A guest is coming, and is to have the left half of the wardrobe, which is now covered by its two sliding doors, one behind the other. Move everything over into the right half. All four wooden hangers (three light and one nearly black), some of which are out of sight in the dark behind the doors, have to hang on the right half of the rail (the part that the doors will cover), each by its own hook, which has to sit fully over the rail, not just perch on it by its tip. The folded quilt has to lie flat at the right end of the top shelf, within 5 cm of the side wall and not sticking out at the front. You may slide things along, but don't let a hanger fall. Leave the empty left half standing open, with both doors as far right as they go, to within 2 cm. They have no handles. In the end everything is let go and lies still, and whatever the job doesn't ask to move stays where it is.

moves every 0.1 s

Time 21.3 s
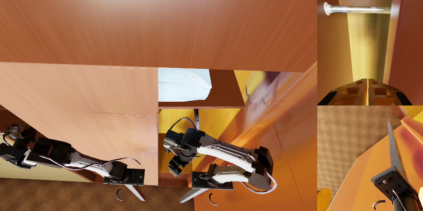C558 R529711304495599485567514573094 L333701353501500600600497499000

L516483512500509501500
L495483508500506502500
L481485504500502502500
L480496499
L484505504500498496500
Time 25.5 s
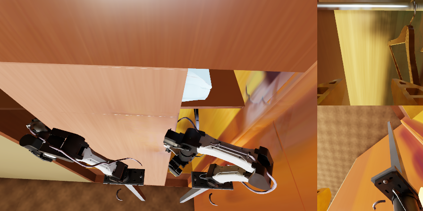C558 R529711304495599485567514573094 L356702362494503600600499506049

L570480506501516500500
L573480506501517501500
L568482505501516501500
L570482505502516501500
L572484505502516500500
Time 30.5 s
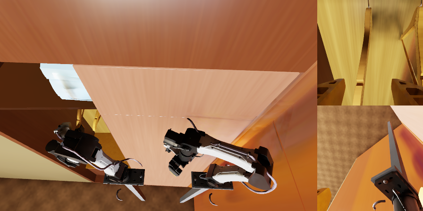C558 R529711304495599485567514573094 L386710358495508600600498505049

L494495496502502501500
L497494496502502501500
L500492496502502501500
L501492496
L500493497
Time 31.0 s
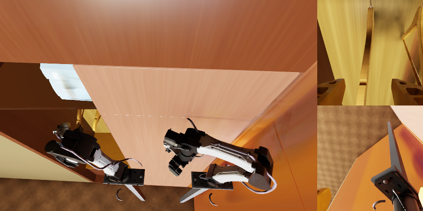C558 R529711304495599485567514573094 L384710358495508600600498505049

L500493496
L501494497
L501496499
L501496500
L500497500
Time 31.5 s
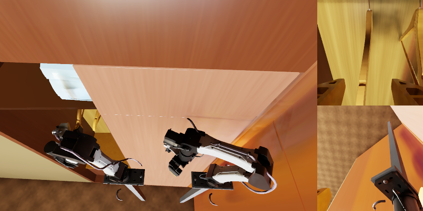C558 R529711304495599485567514573094 L384709357496506600600498504049

L500498500
L499498500
L499498500
L499498500
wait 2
L496510506498502501500
L493521513495504501500
L491533519493505501500
L493542523492507503500
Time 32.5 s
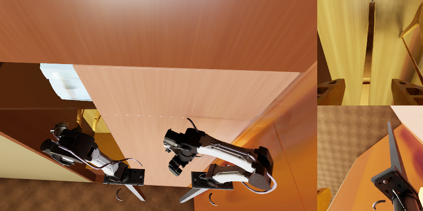C558 R529711304495599485567514573094 L381714360500511599600495500049

L493541523492506504500
L495537523493505506500
L498533522495503506500
L500531520496502504500
L501529517496501501500
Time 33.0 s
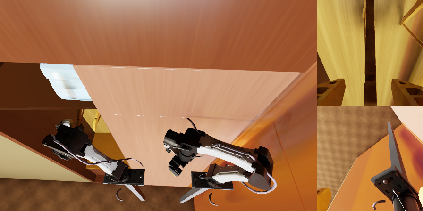C558 R529711304495599485567514573094 L379724367506517598600499494049

L501523512497500500500
L501520511497500500495
L502519510497500499495
L503519510497500499500
L503519510
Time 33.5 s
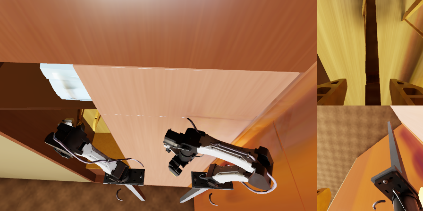C558 R529711304495599485567514573094 L379728371506518598600500494045

L503519510
L503519510498501498500
L504519509497500497500
L504516507497500497495
L504514505498500497495
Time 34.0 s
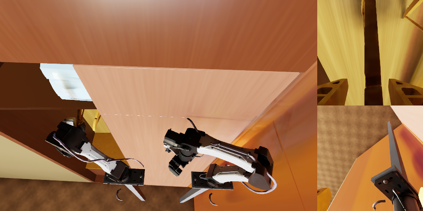C558 R529711304495599485567514573094 L379731373506519598600502493042

L503513504498500497490
L504513503498500497490
L504512503498500497490
L504512503498500497490
L504510503498500497490
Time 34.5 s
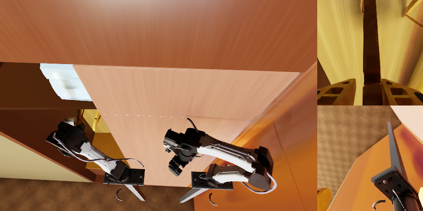C558 R529711304495599485567514573094 L380733374507519598600500493023

L502506502499500498490
L501503501499500499490
L500502500499500499491
L500501500500500500493
L500500500500500501494
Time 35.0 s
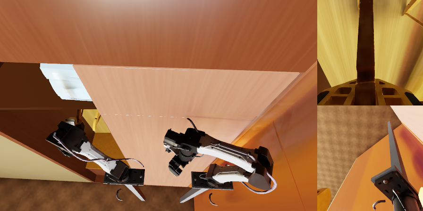C558 R529711304495599485567514573094 L380734374507520598600499493012

L500500500500500500495
L500500500500500500495
L500500500500500500505
hold
hold
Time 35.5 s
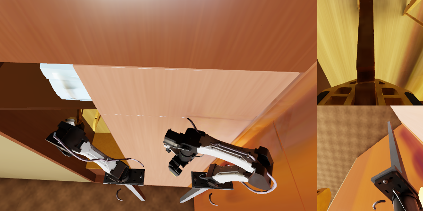C558 R529711304495599485567514573094 L380734374507520598600499493012

hold
L505499499499500501500
L509498498
L520494495496500502500
L531491493494501503500
L538486489492504507500
L540482488491508510500
L541479488492512513500
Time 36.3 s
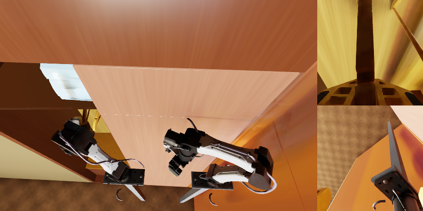C558 R529711304495599485567514573094 L392731370513532594599491490012

L541479490494515516500
L528483494498512516500
L529486499501513516500
L536487502502514512500
L533487502503512509500
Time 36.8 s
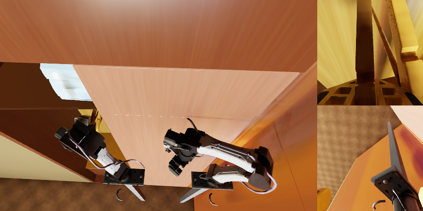C558 R529711304495599485567514573094 L405728369524541588597498475012

L535488505504513508500
L539489506504514506500
L536489505504513505500
L538491507505514504500
L540492509506514504500
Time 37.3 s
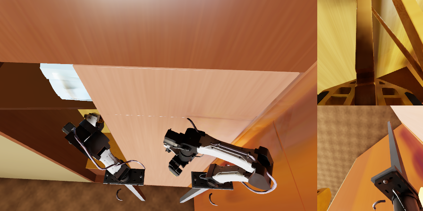C558 R529711304495599485567514573094 L416727371533542584593502462012

L535492507506512503500
L537492508506512503500
L535492509506512503500
L534492508505511502500
L529492506504510501500
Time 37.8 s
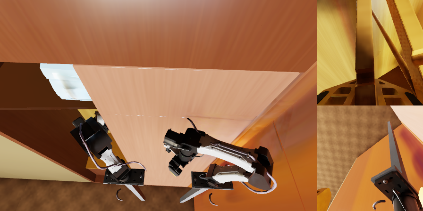C558 R529711304495599485567514573094 L430728376546541579585506447012

L525492504504508500500
L523492504504507501500
L520492503504506500500
L518493501504506499500
L516493500503505499500
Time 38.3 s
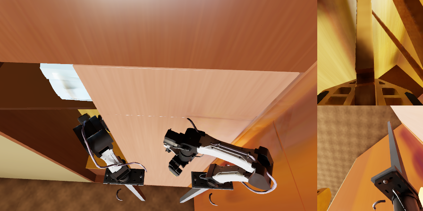C558 R529711304495599485567514573094 L436728379551541576581508442012

L515493500503505499500
L515493500504505499500
L515493501504505499500
L514494500503504499500
L512494498503504498500
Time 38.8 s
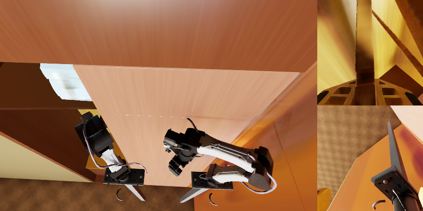C558 R529711304495599485567514573094 L439728380553541574579509439012

L510495496502503498500
L508495496502502498500
L508494496503502498500
L508494496503502498500
L508494496502502498500
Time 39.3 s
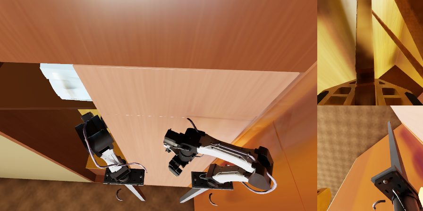C558 R529711304495599485567514573094 L440728380553541574579508439012

L507493497503503498500
L505493498503502499500
L504493499503502499500
L503493499503502500500
L502494500503502500500
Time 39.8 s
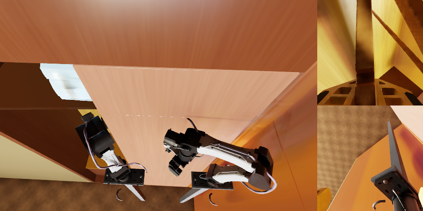C558 R529711304495599485567514573094 L441727379555539574578508438012

L501497500
hold
hold
hold
hold
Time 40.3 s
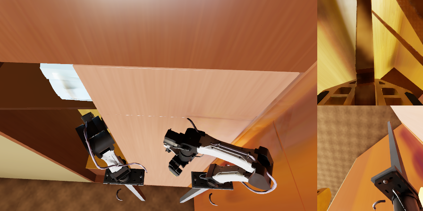C558 R529711304495599485567514573094 L441726379555538574577509437012

hold
hold
hold
L499501500499500500518
L499501500499500500518
L498502501499499500511
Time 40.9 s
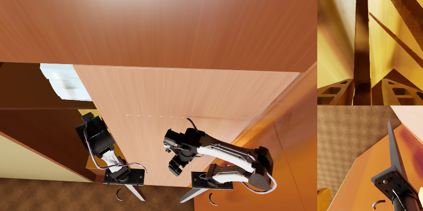C558 R529711304495599485567514573094 L442725379557537574576510436029

L497503501
L497503501498498500500
L497503501498498500500
L493496497499497498500
L489490493500495495500
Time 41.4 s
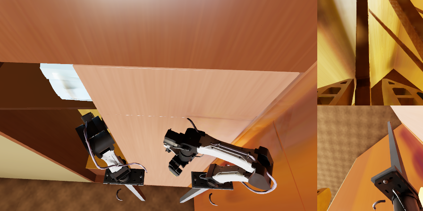C558 R529711304495599485567514573094 L442725379557537574577509437029

L482475485504493489500
L477462479508492485500
L475454476511491483500
L475452477512490484500
L474451478513488485500
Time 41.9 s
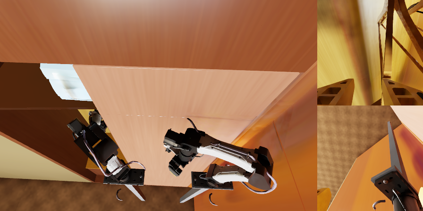C558 R529711304495599485567514573094 L428709373546519587587511451029

L474452479511487484500
L482466481505490479500
L487480484499493474500
L494496490494496475500
L497507494492498477500
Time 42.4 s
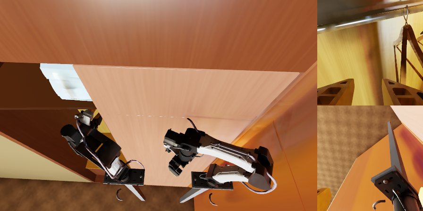C558 R529711304495599485567514573094 L420694368537502593592511463029

L499509497494498485500
L499509498496498490500
L498509498497498493500
L498508498497498494500
L497506499498498496500
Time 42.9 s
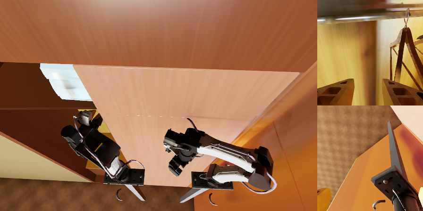C558 R529711304495599485567514573094 L420695367537502593593501463029

L498504500
L498503500
L498501500
hold
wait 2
L496498495500497501500
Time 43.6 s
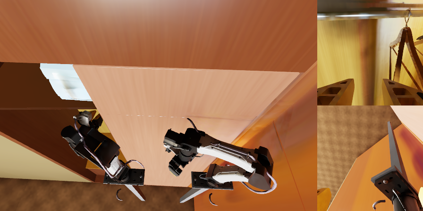C558 R529711304496599485567514573094 L420696367537502593593498463029

L492496491501494501500
L485491481501488501500
L479486473501483502500
L484487479501486501500
L483487479501486502500
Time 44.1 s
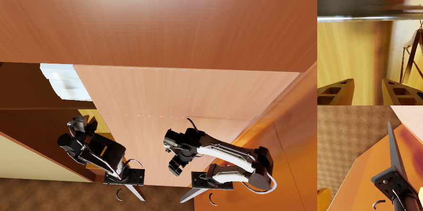C558 R529711304496599485567514573094 L412694359519502598598499481029

L480488475501484500500
L483488478501486501500
L482487477501485501500
L480487474501483500500
L483488479501486500500
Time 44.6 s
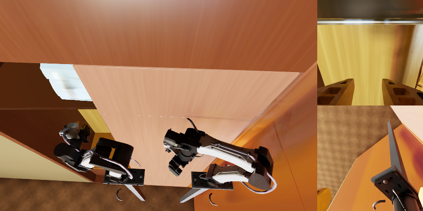C558 R529711304496599485567514573094 L403690348497501600600500503029

L484478482500488500500
L482469482500488499500
L478445482501489506500
L476429485501491509500
L477426491500495507494
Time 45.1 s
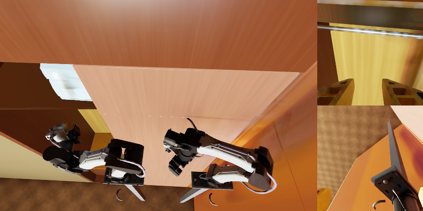C558 R529711304496599485567514573094 L395677341483502598598494517028

L479426494500497506494
L480425498500499507487
L480427501500500507490
L479431503500502505488
L479434504500502504492
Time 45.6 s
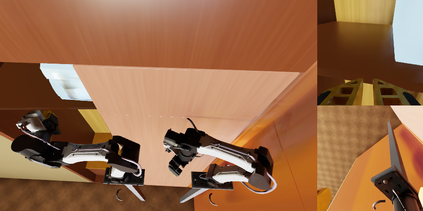C558 R529711304496599485567514573094 L385649341481501598598496519007

L485446504500502504490
L491457504500502504495
L498474503500502503500
L501484503500502503500
L503490502
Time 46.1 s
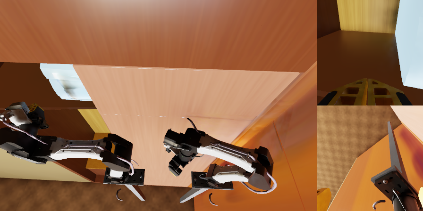C558 R529711304496599485567514573094 L380639341481501598598497519000

L503490502
L503490502
L503490503
L503492502
L503496502
L502498502
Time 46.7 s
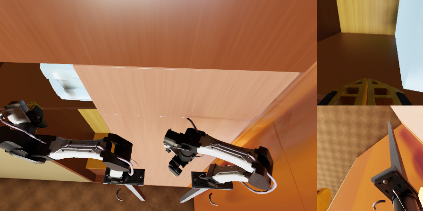C558 R529711304496599485567514573094 L380636341481501598598499519000

L502500502
L502500502
hold
hold
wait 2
L498500512500503500500
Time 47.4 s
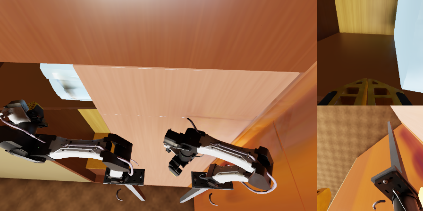C558 R529711304496599485567514573094 L381636342483501599599499517000

L497501523500506500500
L494501534500508500500
L492501538500508501500
L490500540500508502500
L490499528500504502500
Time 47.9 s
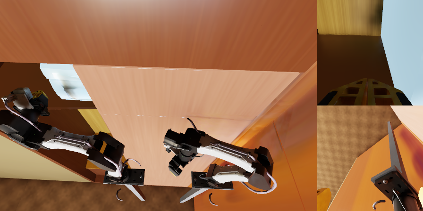C558 R529711304496599485567514573094 L381638358500501600600497500000

L491499528500504502500
L492498532501506503500
L493499540501508503500
L492501528500505501500
L496501527500506500500
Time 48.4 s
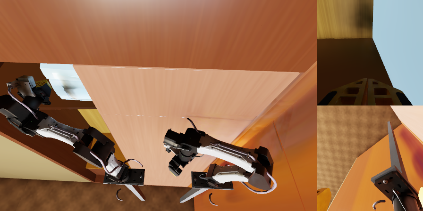C558 R529711304496599485567514573094 L381638371513501599599498487000

L501498531501509502500
L505499538501512501500
L506501541500514500500
L508501540500515500500
L509500538500515500500
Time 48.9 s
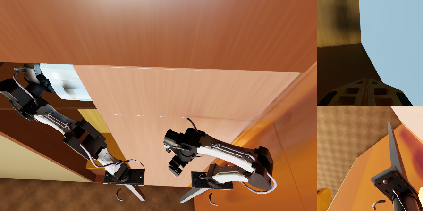C558 R529711304496599485567514573094 L384637388531500595595500469000

L517501529500514499500
L524502521499513499500
L533500510499512499500
L537498504500510501500
L541499499501509501500
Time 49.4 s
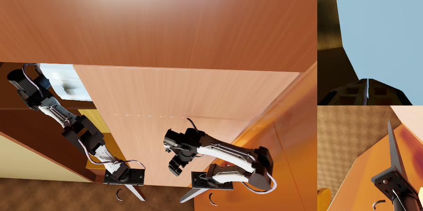C558 R529711304496599485567514573094 L392639396544501590590498456000

L551498496501510501500
L552494496501512501500
L565491496500517501500
L574491496501520501500
L566490493501519502500
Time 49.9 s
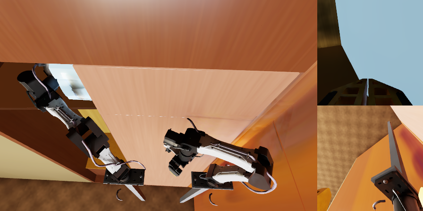C558 R529711304496599485567514573094 L401640396546501589589497454000

L569490492501520502500
L571490490501519502500
L561491489502517503500
L565490489503518503500
L569491489503519503500
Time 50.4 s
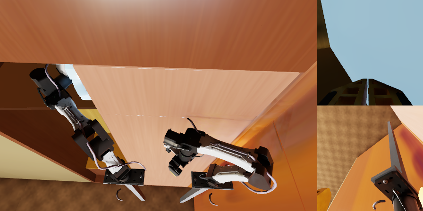C558 R529711304496599485567514573094 L415640397555501584583497445000

L560492488502517502500
L565492488501518501500
L568492488501519501500
L558493487501516501500
L561493487501517501500
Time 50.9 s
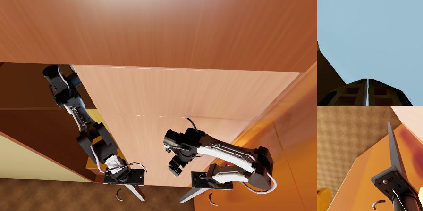C558 R529711304496599485567514573094 L430639397564501577577498436000

L564494486501517501500
L554495486501515501500
L551495486501514501500
L547495486502513501500
L539496485502511501500
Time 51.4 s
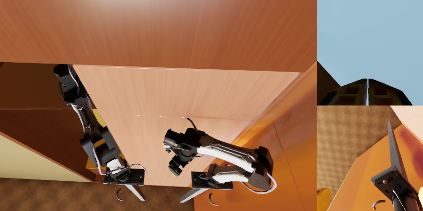C558 R529711304496599485567514573094 L441638396570501571571497430000

L535496484501511501500
L516495478501505501500
L501494471501500501500
L495493469501499502500
L484492468502495502500
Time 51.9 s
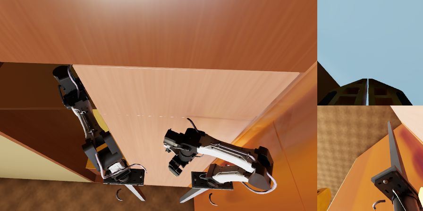C558 R529711304496599485567514573094 L443637392570501572572496430000

L471495473503489502500
L463498475502486501500
L473501481499489499500
L478500475499487499514
L480499468500485500510
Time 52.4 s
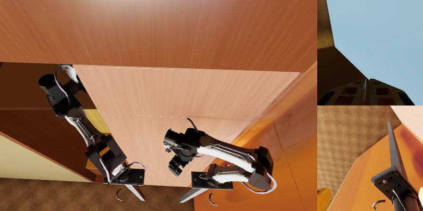C558 R529711304496599485567514573094 L429635383557501582582498443007

L481497466501484501507
L488497463501483501519
L492500460499482500519
L494501460499482500510
L495498461501483503521
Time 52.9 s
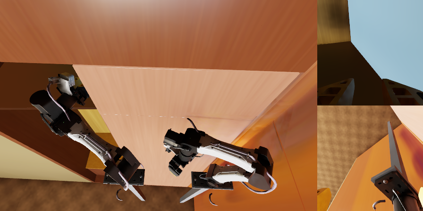C558 R529711304496599485567514573094 L426633368541501591591497459029

L494501466501484503521
L494504471500486501510
L495505476500488500500
L495506480500490500500
L497506484500492499510
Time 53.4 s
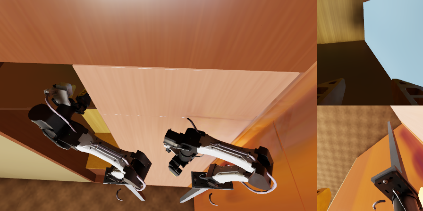C558 R529711304496599485567514573094 L424631356524501597597501476049

L498507486500494499510
L498507488500495498505
L498506489499495498500
L498505489499495498500
L499504489500495500500
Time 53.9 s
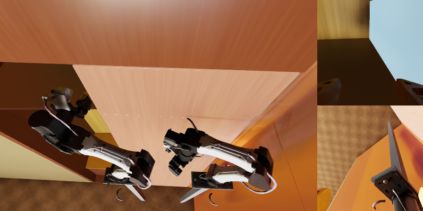C558 R529711304496599485567514573094 L423632352516501599599497484059

L500501490501496503500
L502502493
L500505496
L498507497
L497507498
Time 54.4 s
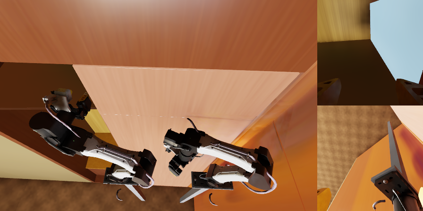C558 R529711304496599485567514573094 L424630350515500599599501485059

L497507498
L498505498
L500502499
hold
hold
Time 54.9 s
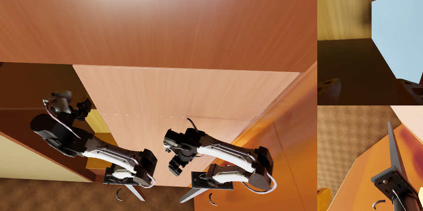C558 R529711304496599485567514573094 L423632350514500599599500486059

hold
hold
hold
hold
hold
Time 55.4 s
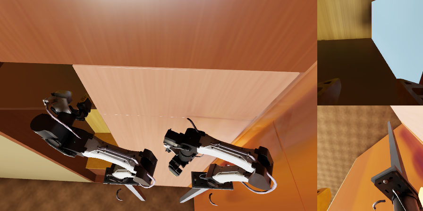C558 R529711304496599485567514573094 L423632350514500599599500486059

hold
hold
hold
hold
hold
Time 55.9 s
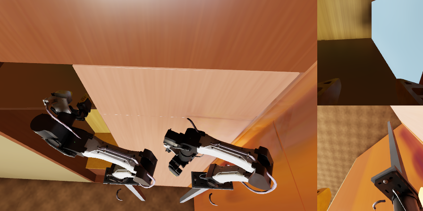C558 R529711304496599485567514573094 L423632350514500599599500486059

hold
hold
hold
hold
hold
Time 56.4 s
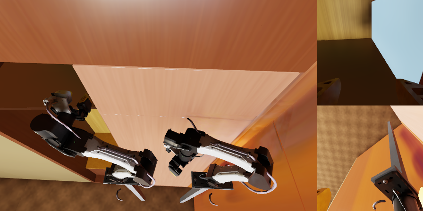C558 R529711304496599485567514573094 L423632350514500599599500486059

done
